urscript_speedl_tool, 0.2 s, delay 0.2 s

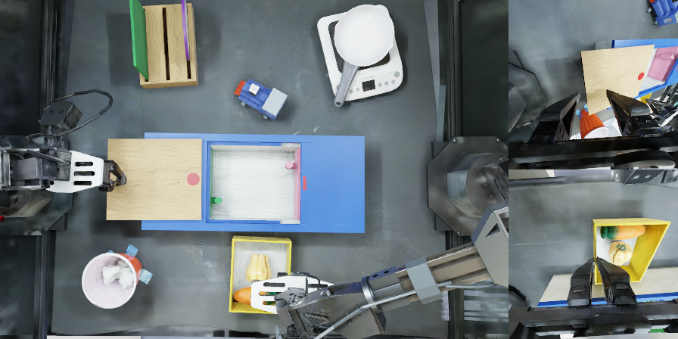R 75 784 -163, 0 100 0, -100 0 4, 4. L -259 731 26, 36 93 0, 93 -36 -2, 50. Camera 848, 1 100 6, 100 -1 0

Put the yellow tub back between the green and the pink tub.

speedl(in_tool([-0.003, -0.002, -0.138, -0.01, 0.01, 0.00]), a=5) # right
rq_move(255) # right
speedl(in_tool([0.000, 0.000, 0.000, 0.00, -0.02, 0.00]), a=5) # left
rq_move(40) # left
